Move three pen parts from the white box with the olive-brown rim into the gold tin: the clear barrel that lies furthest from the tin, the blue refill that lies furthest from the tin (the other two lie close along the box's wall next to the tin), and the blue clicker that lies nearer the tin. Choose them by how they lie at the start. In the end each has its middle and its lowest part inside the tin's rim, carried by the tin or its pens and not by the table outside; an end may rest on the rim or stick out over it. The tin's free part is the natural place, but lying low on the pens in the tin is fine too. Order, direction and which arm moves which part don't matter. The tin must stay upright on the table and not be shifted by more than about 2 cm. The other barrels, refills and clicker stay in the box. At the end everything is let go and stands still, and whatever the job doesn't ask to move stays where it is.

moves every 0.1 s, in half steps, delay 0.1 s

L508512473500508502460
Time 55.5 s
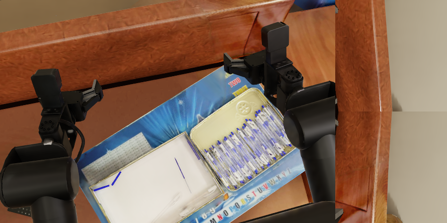C577 R548688341470559575593501536107e588652220 L443689316496559581600498507106e458653190

L517524446499516504460
L512526451497512504460e458482448
L514524451497514504473e452478451
L520524442497520506486
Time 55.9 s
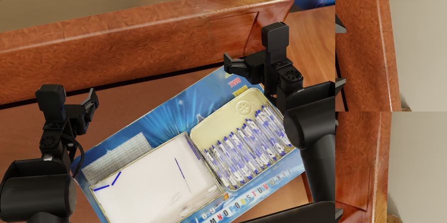C577 R548688341470559575593501536107e588652220 L445692309501558581600500499062e453650181

L522532436495518505494
L521530436497518506500
L521532432497520506500
L519532434497518506500
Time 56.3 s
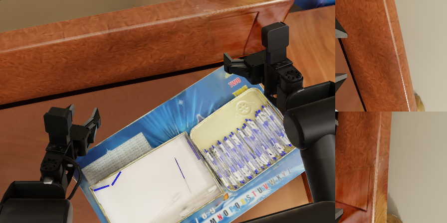C577 R548688341470559575593501536107e588652220 L449696297510559580599504485053e447645171

L521532436497518504500
L523534432495520505500
L519534434495518505500
L521532434497518504500
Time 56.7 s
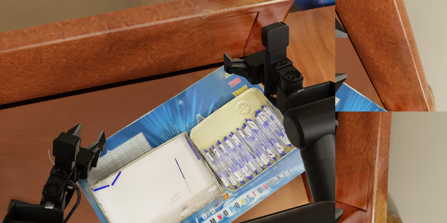C577 R548688341470559575593501536107e588652220 L452702285518560578596507472053e442638162

L521534430497518506500
L519534434495518505500
L521532434496518503500e475468479
L519530434497518504500
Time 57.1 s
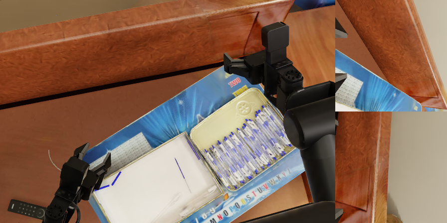C577 R548688341470559575593501536107e588652220 L456707272526562574591510460053e439632156

L518530438497518506500
L511520459497510504500
L510516467498508502500
L510514467498510502500
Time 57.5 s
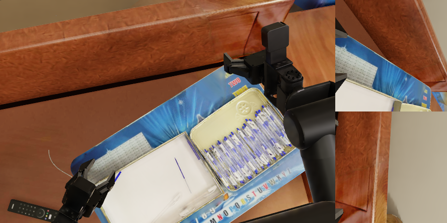C577 R548688341470559575593501536107e588652220 L459712263531563571586513451053e435628153

L510516467498508502500
L510512473498506502500
L507512477498506502500
L504508482500506502500
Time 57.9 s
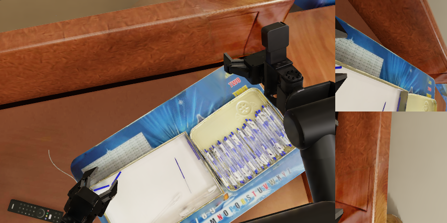C577 R548688341470559575593501536107e588652220 L461714257534564569584514447053e434626152

L506508483
L506508483498504500500
L506510483498506500500
L504508486
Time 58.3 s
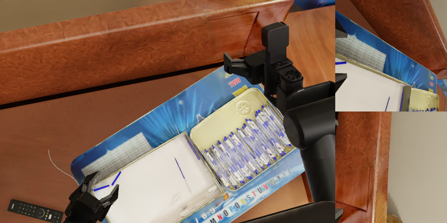C577 R548688341470559575593501536107e588652220 L461715255535564568582514444053e433625152

L503504490
L503502494
L503502496
hold
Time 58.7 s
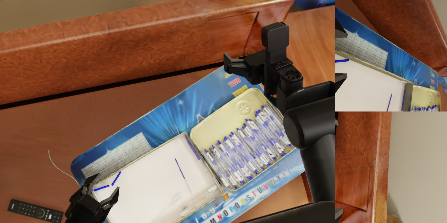C577 R548688341470559575593501536107e588652220 L462716253536565567581514443053e433625152

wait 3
L508512503500500502461
L515522506500500502461
L511530508500500498474
L503534504500500498491
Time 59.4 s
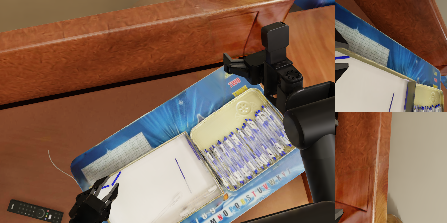C577 R548688341470559575593501536107e588652220 L464719253536565567581514442020e434627153

L499522504
L501518504
L501520504
L502520502
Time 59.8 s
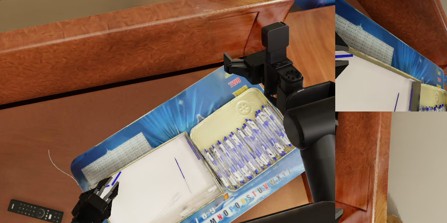C577 R548688341470559575593501536107e588652220 L464724253537565567580514442015e435630155

L501516504
L501512504
L501512504
L501514504
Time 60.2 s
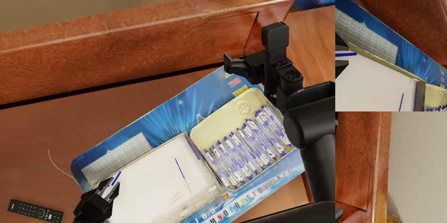C577 R548688341470559575593501536107e588652220 L464728253537565566580514442015e436632156

L501514504
L501506504
L500506500
L498506498
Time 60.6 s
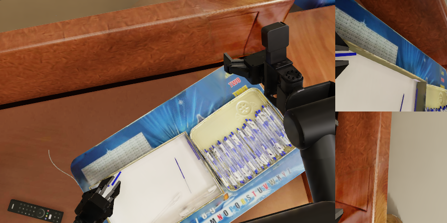C577 R548688341470559575593501536107e588652220 L464729254537564567580514442015e437633158

L498506498
L498506498
L498506498
L498506498
L498506498
L498506498
L498506498
L498506498
L499506496
L499506496
L499504496498498502495
L499504496498498502495
L499504496498500500493
L496504497500500500494
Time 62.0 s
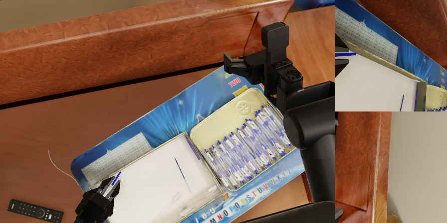C577 R548688341470559575593501536107e588652220 L464729254536565567581514443009e437633158

L496502499500498500495
hold
L498496500
L498488500
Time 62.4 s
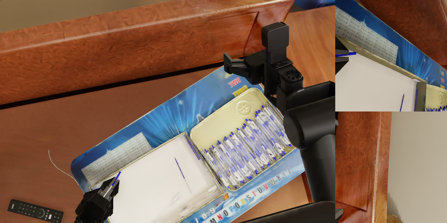C577 R548688341470559575593501536107e588652220 L464729254536564567581514443004e437632157

L498450500500500500504
L499412504
L501436504
L502476502
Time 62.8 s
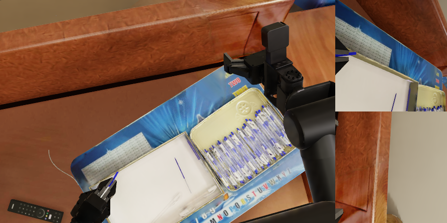C577 R548688341470559575593501536107e588652220 L464720254536565567581514443004e435628153

L500494502
L499492504
L501492504
L501494504
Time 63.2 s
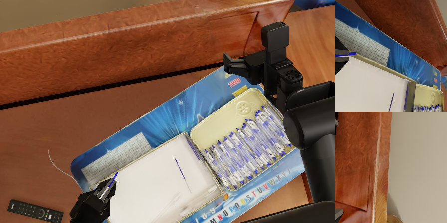C577 R548688341470559575593501536107e588652220 L464719253536565567581514443004e434627152

L499496504
L500496502
hold
hold
hold
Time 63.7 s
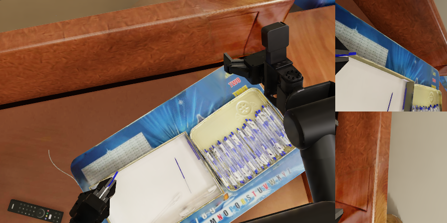C577 R548688341470559575593501536107e588652220 L464718254536565567581514443004e434627153

hold
L528498514498504500500
L555498527496510497500
L556494532501510496500
L554496531500508498500
L563498530496510497500
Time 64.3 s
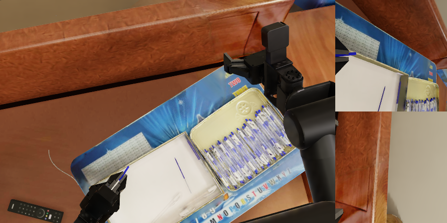C577 R548688341470559575593501536107e588652220 L472718258540566564578512438004e435630156

L572492538499512496500
L543494526501506496500
L543494524501506496500
L557498528496510497500
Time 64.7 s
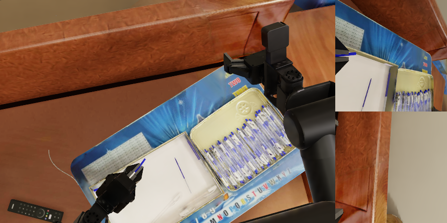C577 R548688341470559575593501536107e588652220 L482717263545566560574510433004e438635160

L572494538499512496500
L545494528500506498500
L543496524498506498500
L559498528498510498500
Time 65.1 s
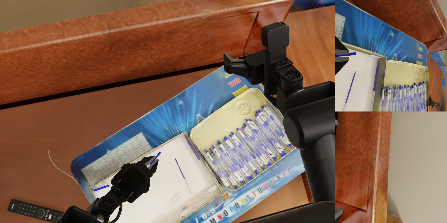C577 R548688341470559575593501536107e588652220 L493717268550566556570507429004e441640166

L570494537499512496500
L543496524498506498500
L541494526500506498500
L557498528498510498500
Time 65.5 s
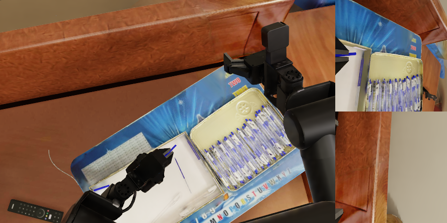C577 R548688341470559575593501536107e588652220 L503716274554566552566505425004e444645172

L570494535499512496500
L545496524498508498500
L543498524498506498500
L557500528498508498500
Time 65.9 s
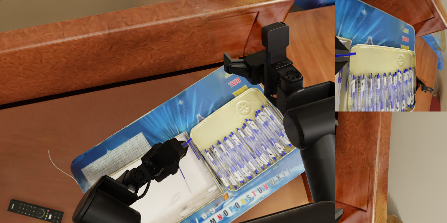C577 R548688341470559575593501536107e588652220 L513716279559566547561503421004e448649180

L570496535498512498500
L543496524498508498500
L541504524
L553518525500504500500e518510551
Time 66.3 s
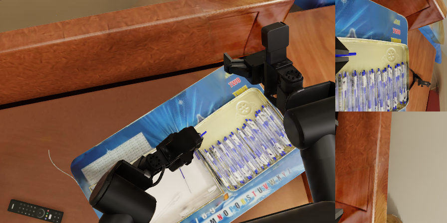C577 R548688341470559575593501536107e588652220 L523716284562566543557501417004e453652188

L563514530e516510559
L539510523
L521518509
L506530501
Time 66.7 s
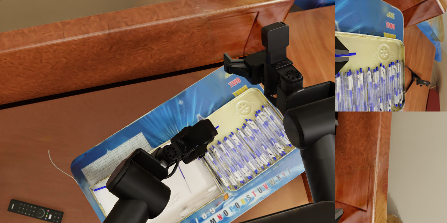C577 R548688341470559575593501536107e588652220 L532719289563565542555501417004e456654196

L504532501e491500523
L506524501e487500524
L500520500
L500518498
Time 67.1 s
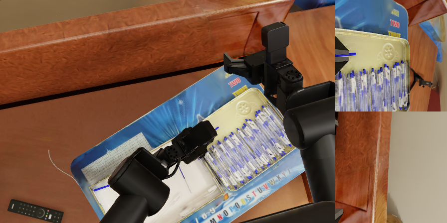C577 R548688341470559575593501536107e588652220 L532725289563565542555501417004e456654199

L502516500
L504514503
L506512503e491498519
L504510501e487498521
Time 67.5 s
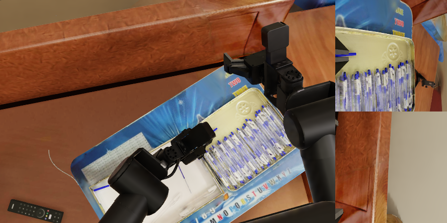C577 R548688341470559575593501536107e588652220 L532728289563565542555500417004e456654201

L500506500
hold
hold
hold
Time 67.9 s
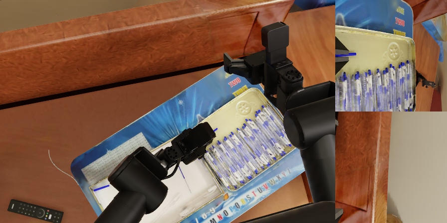C577 R548688341470559575593501536107e588652220 L532729289563566542555501417004e454654203

L502498500500502500519
L502496500498502500519
L500458498498500500514
L498418498
L493426491498484498500
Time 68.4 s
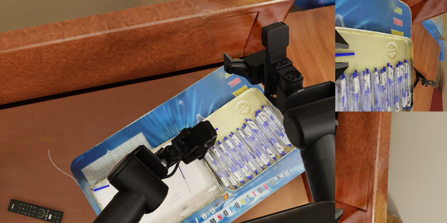C577 R548688341470559575593501536107e588652220 L532724288563566541555500416021e453654201

L484454482496468499500
L486482468492464501500e512496441
L488492468492464499500e519496448
L486498470492464501500
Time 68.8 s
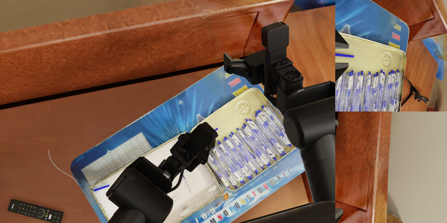C577 R548688341470559575593501536107e588652220 L529715285552568552572498430022e454653191

L486500470492462501500
L488498470492462499500
L484502468490464499500e533488452
L484500468490464499500e528488459
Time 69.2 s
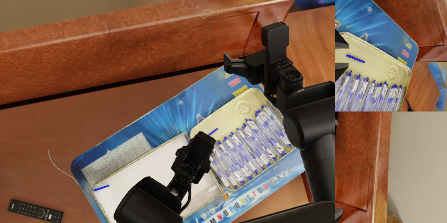C577 R548688341470559575593501536107e588652220 L525715280535572560588497453022e462651180

L482500471492462501500
Re500500500 L492500481496478499500e517492480
Re500500500 L501500492e487502504
L491500491498486502500
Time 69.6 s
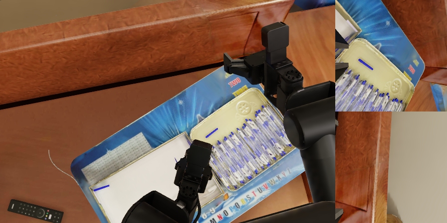C577 R548688341470559575593501536107e588652220 L522716275523574563596495471022e466649174

Re500500500 L493498491498486502500e505498495
Re500500500 L503500490496494497500e487502504
Re500500500 Le478506515
L493498493498486502500
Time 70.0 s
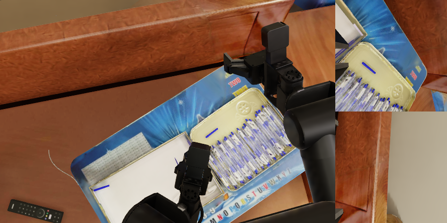C577 R548688341470559575593501536107e588652220 L521716273518576563597495478022e465649174

Re500500500 L493498491498486502500e503498494
Re500500500 L503500492e487502504
Re500500500 Le478504513
L493500491498484502500
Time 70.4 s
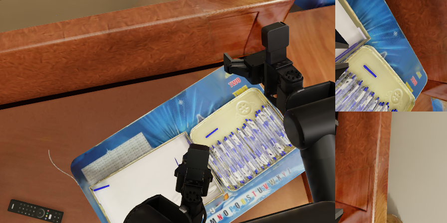C577 R548688341470559575593501536107e588652220 L520716272513577563599495485022e463649174

Re500500500 L493500489498484502500e503498494
Re500500500 L503502490e485502506
Re500500500 Le476504515
L493498491498486500500
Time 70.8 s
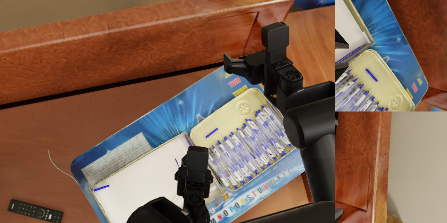C577 R548688341470559575593501536107e588652220 L519716271508577563600496492022e462649174

Re500500500 L493498489498486500500e503498494
Re500500500 L503502490e489502507
Re500500500 Le480504517
L493500491498486502500
